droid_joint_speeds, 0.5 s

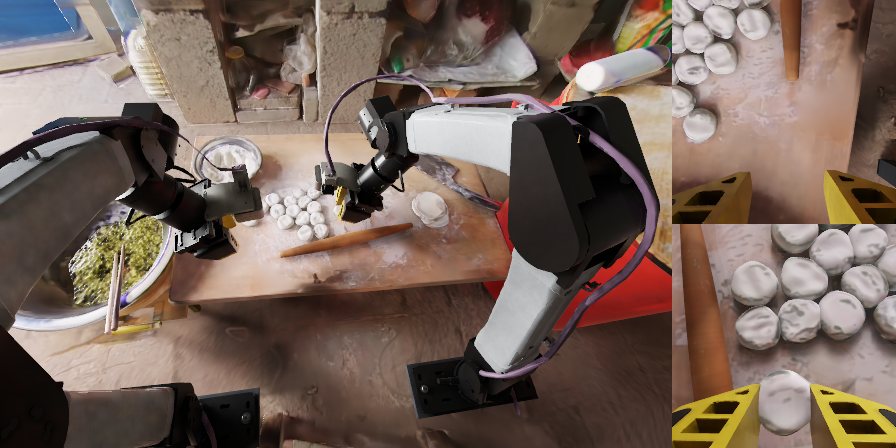R joints 16 110 73 -45 -29 -70, 338 -54 52, -2 49 -87, 100 -3 -4, 23. L joints -2 87 63 -62 24 79, 266 151 117, 5 -42 -91, -99 -13 1, 38. Camera 3 40 587, 49 -12 -86, -14 -99 6

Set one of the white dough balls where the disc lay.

[0.13, -0.56, -0.64, 0.43, 0.27, 0.88, 0.77, 0.00, 0.00, 0.00, 0.00, 0.00, 0.00, 0.59]
